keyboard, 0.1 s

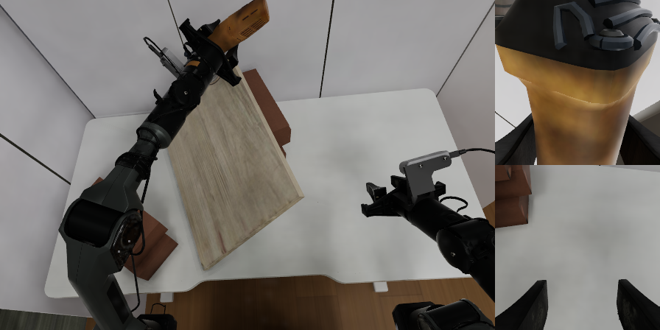R 226 637 280, -23 65 72, 96 4 27, 50. L -101 478 586, 33 15 93, -57 -76 32, 55. Camera 859, -9 88 47, 99 10 0

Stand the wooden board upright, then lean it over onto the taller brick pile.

R> w1 L> x40
